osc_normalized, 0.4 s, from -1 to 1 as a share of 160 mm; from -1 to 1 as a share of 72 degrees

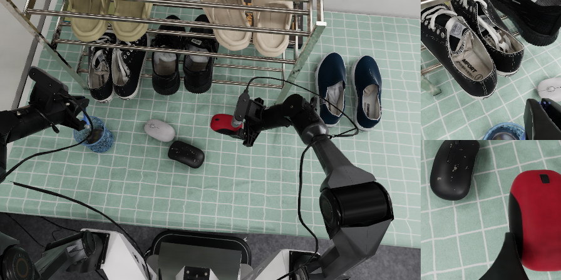R 369 -74 91, 7 58 -81, 98 -18 -4, 54. L 343 315 224, 63 -32 -70, -48 -88 -3, 6. Camera 75 -18 869, 30 2 -95, 10 -100 1

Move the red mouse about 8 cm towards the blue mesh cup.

[0.000, 0.000, 0.000, 0.000, 0.000, 0.000, 0.71, 0.018, -0.002, -0.284, -0.003, 0.000, 0.003, 1.00]
